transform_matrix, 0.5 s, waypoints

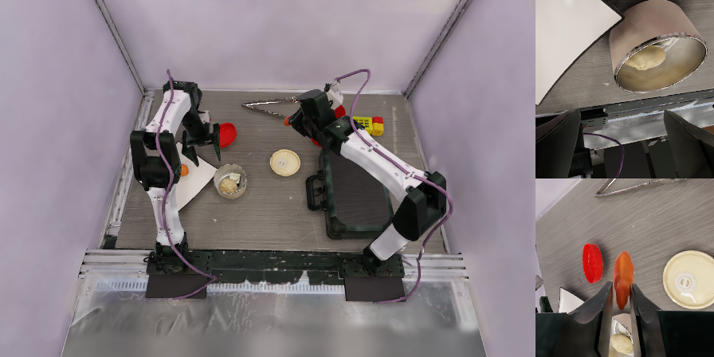R 393 -52 256, 82 15 -55, -25 -77 -58, 14. L 322 233 132, -19 -24 -95, 14 -97 22, 73. Camera -198 39 981, 47 -1 -88, 1 -100 1
right matrix: 0.513 -0.254 0.820 0.393 -0.618 -0.772 0.147 -0.052 0.596 -0.582 -0.553 0.256; gripper: 0.014
left matrix: 0.972 0.141 -0.186 0.322 0.093 -0.965 -0.245 0.233 -0.214 0.221 -0.952 0.132; gripper: 0.073

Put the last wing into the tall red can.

right matrix: 0.671 -0.236 0.703 0.476 -0.240 -0.966 -0.095 -0.162 0.701 -0.105 -0.705 0.249; gripper: 0.000
left matrix: 0.754 -0.655 -0.061 0.341 -0.656 -0.743 -0.130 0.303 0.039 0.138 -0.990 0.088; gripper: 0.075
